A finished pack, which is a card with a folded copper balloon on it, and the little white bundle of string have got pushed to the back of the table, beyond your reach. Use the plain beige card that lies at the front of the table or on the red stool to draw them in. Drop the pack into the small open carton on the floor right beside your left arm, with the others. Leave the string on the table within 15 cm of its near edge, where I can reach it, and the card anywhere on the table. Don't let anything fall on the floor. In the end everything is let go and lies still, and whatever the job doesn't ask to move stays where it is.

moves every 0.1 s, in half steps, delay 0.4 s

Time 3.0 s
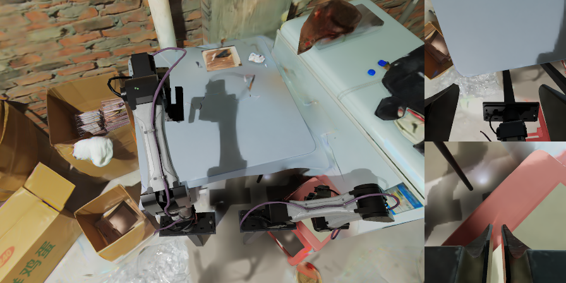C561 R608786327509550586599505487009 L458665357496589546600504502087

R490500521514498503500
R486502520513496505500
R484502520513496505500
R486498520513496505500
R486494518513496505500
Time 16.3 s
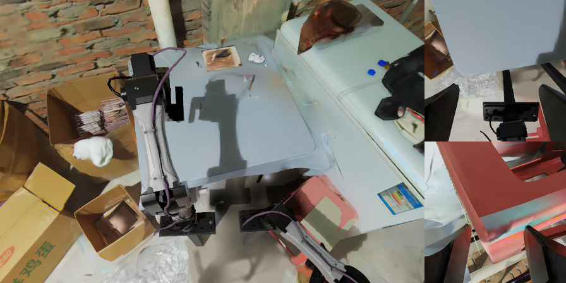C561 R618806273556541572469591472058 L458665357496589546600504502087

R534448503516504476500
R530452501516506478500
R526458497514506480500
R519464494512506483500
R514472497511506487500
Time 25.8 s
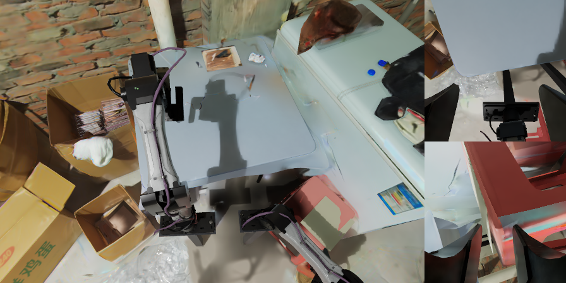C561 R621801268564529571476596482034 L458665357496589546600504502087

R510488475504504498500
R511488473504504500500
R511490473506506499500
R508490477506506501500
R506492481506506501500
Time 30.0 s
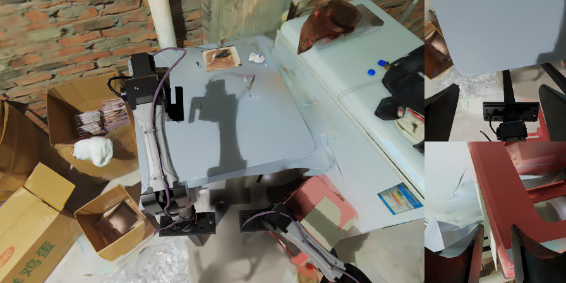C561 R630801268564525573481597484030 L458665357496589546600504502087

R505486512
R505486512
R505486512
R505486512
R505486512
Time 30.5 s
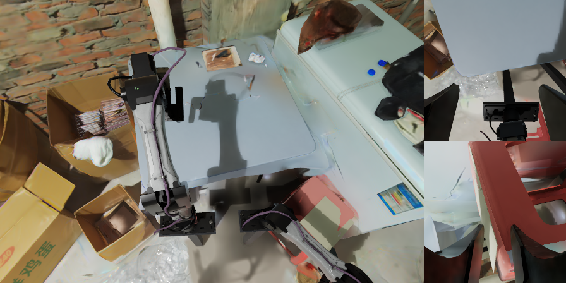C561 R630801269565525571484597481030 L458665357496589546600504502087

R505486512
R505492508
R502498502
hold
R500502496
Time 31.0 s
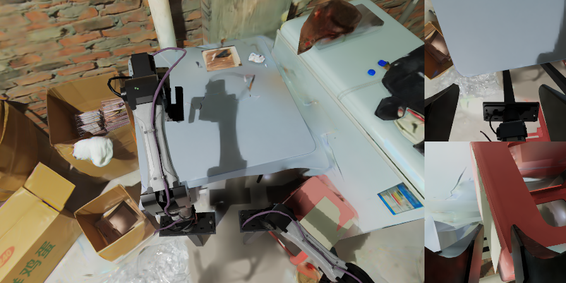C561 R630800270565525572484597481030 L458665357496589546600504502087

R500502496
R500502496
R500502496
R498502496
hold
R500502496
hold
R498502496498498500500
R498502496498494500500
R498500498498490502500
R498502498500488500500
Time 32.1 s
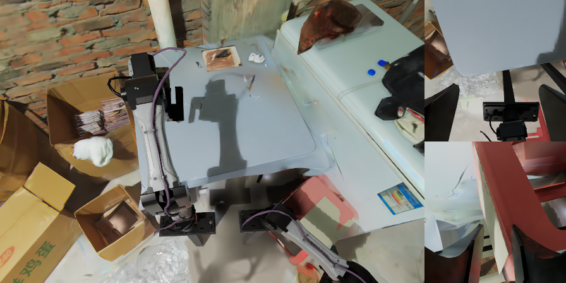C561 R630799271564525573483597481030 L458665357496589546600504502087

R496504498500486500495
R492508501500486500495
R483514512502484502500
R476520519505484506500
R476520523505486506500
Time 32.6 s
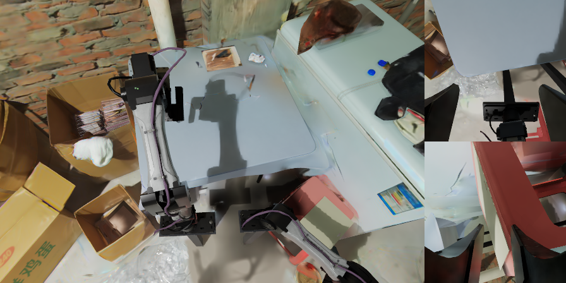C561 R631798269561528575482596479029 L458665357496589546600504502087

R476516525504490504500
R479514526504494502494
R482516524504496500494
R484518522504496500487
R486516520504496500489
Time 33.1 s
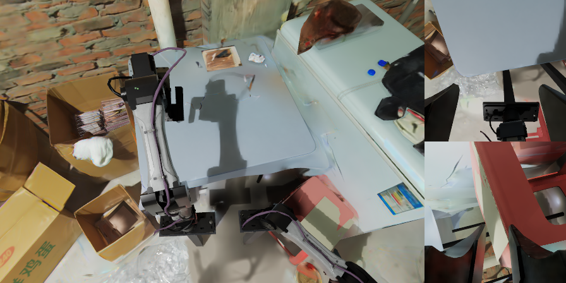C561 R631797268554529579483596476025 L458665357496589546600504502087

R488516519504498502491
R490518519504498502494
R490518517504498502495
R491516515
R500510502
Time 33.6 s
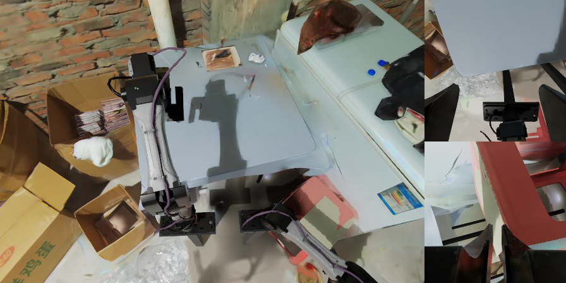C561 R630797269553529580483596476010 L458665357496589546600504502087

R513502487
R520500478
R522498476
R518498476
R516498478
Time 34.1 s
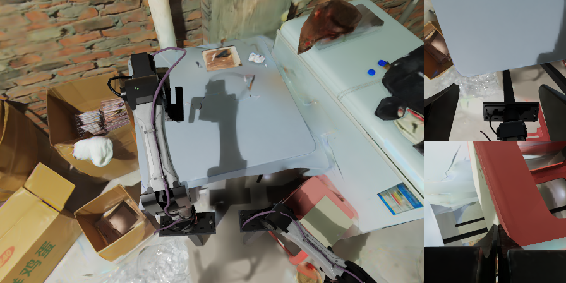C561 R628799271552528581481596478000 L458665357496589546600504502087

R512498481
R509496485
R505496487
R503496488
R503498490
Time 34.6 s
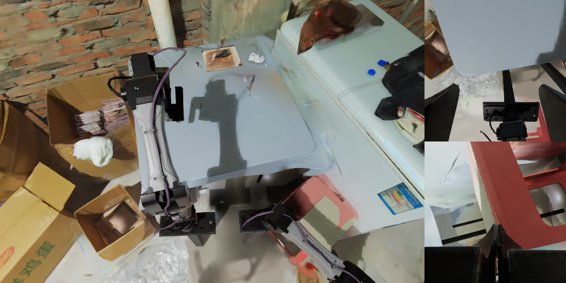C561 R632799268552528581484596477000 L458665357496589546600504502087

R503498490
R501498492
R501498492
R503500492
R501500492
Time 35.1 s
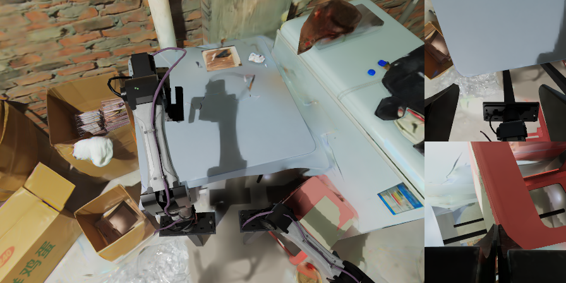C561 R633799267551528581483596478000 L458665357496589546600504502087

R503500492
R502500496
hold
hold
hold
R498502502500500500510
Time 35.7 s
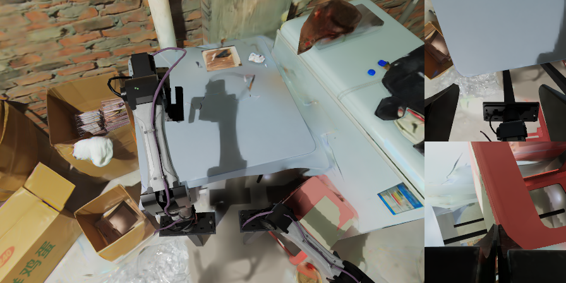C561 R633799266551528581483596477000 L458665357496589546600504502087

R497502506500500500510
R497504510500500500520
R495506515500500500512
R494506517500500498510
R495504513
R497502510496502496500
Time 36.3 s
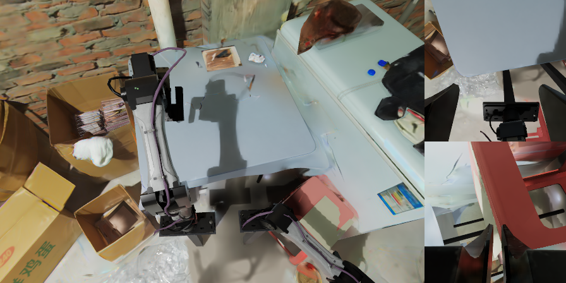C561 R633799266551528581483596477009 L458665357496589546600504502087

R499500510495502494500
R503494508493502493500
R507488505495502494500
R505484508
R501484512
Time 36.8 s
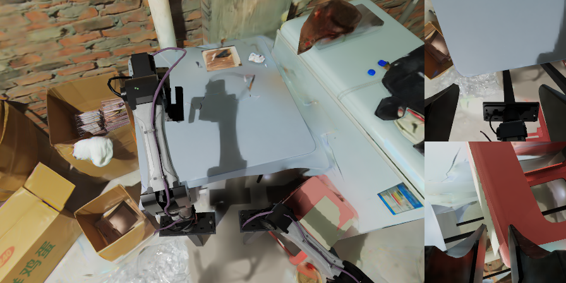C561 R629801270551527582481596480024 L458665357496589546600504502087

R497484514500500500476
R497484514500500500476
R499484512500500502490
R501496506494496503495
R502496504492496503495
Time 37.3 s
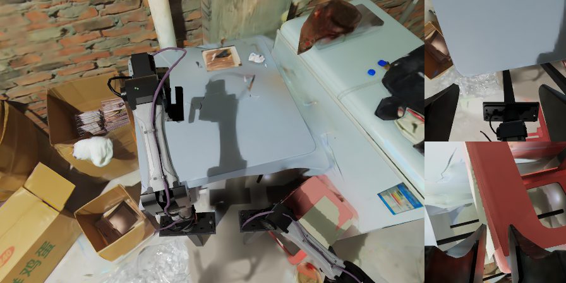C561 R629802271553528580484596477017 L458665357496589546600504502087

R502498504494496503495
R502498504494496503495
R502496504494496503495
R502498504494496505495
R504498502494496503495
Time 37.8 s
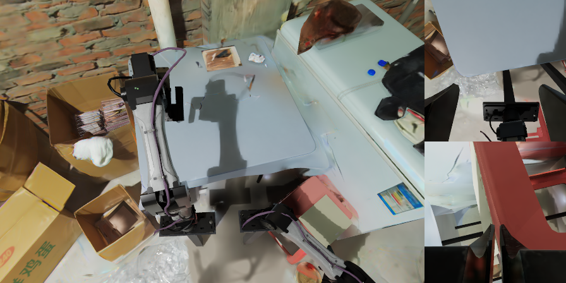C561 R628800272554525580485597480006 L458665357496589546600504502087

R506500497496496502495
R505502491
R510500481
R513500474
R517500470
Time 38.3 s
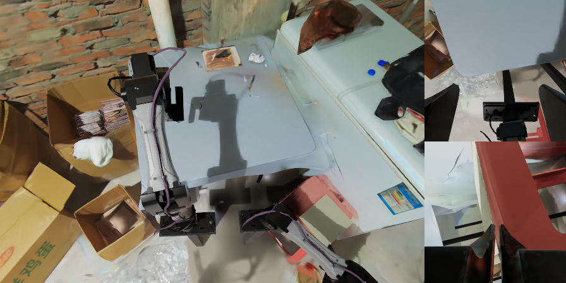C561 R628799273554526580484597480005 L458665357496589546600504502087

R519500468
R513504471
R509506473
R504510478
R500512482
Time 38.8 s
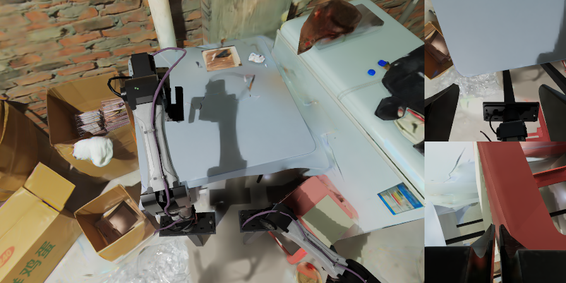C561 R631797272552527581483596479005 L458665357496589546600504502087

R495516486
R493518491
R493520491
R493520493
R493520491
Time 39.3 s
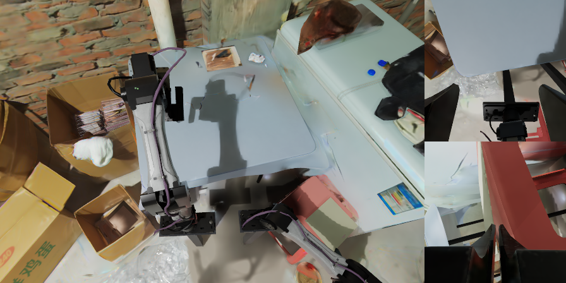C561 R634795269551528581483596478004 L458665357496589546600504502087

R493518495
R494516497
R494512497
R495510494
R495510494
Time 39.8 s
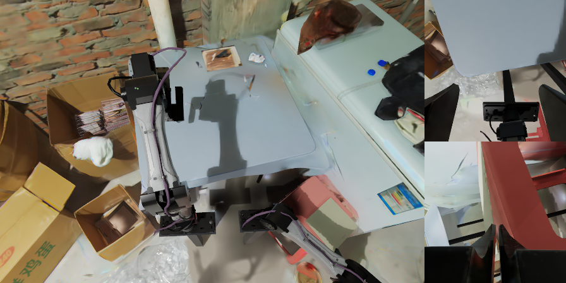C561 R634796269551527581483596479004 L458665357496589546600504502087

R496510496
R496508496
R498506496
R498506496
R498506496
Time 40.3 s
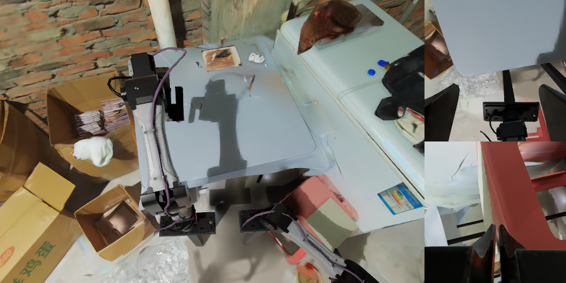C561 R633797269552526581484597479004 L458665357496589546600504502087

R498506496
R498506498
R498506498
R498504500
hold
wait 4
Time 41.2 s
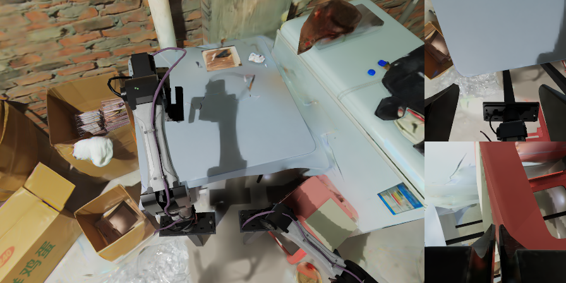C561 R633797268552527581484596478004 L458665357496589546600504502087

R498504502500500502509
R498510502
R500508502502500502521
R507498505510504499520
R517480506516508494513
R526464503517510490500
